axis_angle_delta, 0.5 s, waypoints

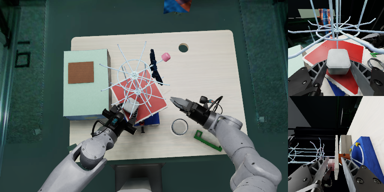R 370 -165 162, 54 84 -2, 1 -3 -100, 33. L 342 4 178, 71 -50 -49, -57 -82 0, 49. Camera 149 -38 1163, 23 -1 -97, -5 -100 0

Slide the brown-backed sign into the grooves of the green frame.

right position: 0.0 0.0 0.0; rotation: 0.16 -0.21 -0.96 0.1; gripper: 3.3
left position: 0.0 0.0 0.0; rotation: -0.54 0.83 -0.15 0.5; gripper: 6.7
